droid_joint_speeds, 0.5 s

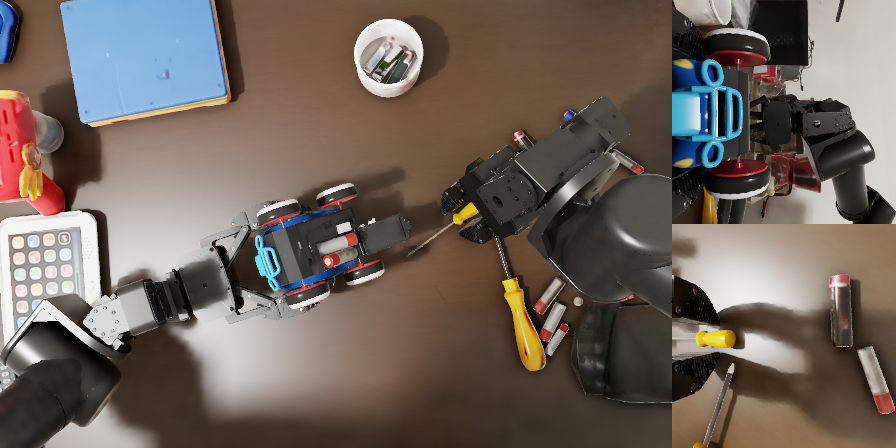R joints -23 -40 55 -100 -149 -13 -73, 310 -122 17, -15 26 -95, -86 -51 0, 24. L joints -18 43 -78 -65 41 -56 -32, 291 50 111, 25 -97 -3, -97 -25 0, 76. Camera 296 -28 857, 2 8 -100, -9 -99 -8

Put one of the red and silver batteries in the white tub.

[0.08, -0.11, -0.36, -0.14, -0.59, 0.06, -0.02, 0.77, 0.00, 0.00, 0.00, 0.00, 0.00, 0.00, 0.00, 0.67]
